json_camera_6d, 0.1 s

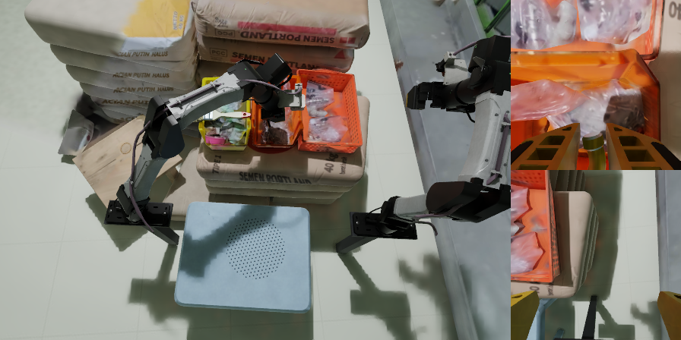R 477 -184 806, -2 -6 100, 100 5 2, 94. L 85 -185 958, 46 22 86, -1 97 -24, 19. Camera 954, 2 -40 -92
{"right": {"position": [0.477, -0.184, 0.806], "rotation": [0.048, -0.997, -0.055, 0.999, 0.047, 0.024], "gripper": 0.094}, "left": {"position": [0.085, -0.185, 0.958], "rotation": [0.887, -0.107, -0.448, -0.006, 0.970, -0.244], "gripper": 0.019}}

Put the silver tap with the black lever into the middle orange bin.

{"right": {"position": [0.477, -0.184, 0.806], "rotation": [0.048, -0.997, -0.056, 0.999, 0.047, 0.024], "gripper": 0.094}, "left": {"position": [0.085, -0.171, 0.986], "rotation": [0.896, -0.109, -0.431, 0.004, 0.972, -0.236], "gripper": 0.000}}
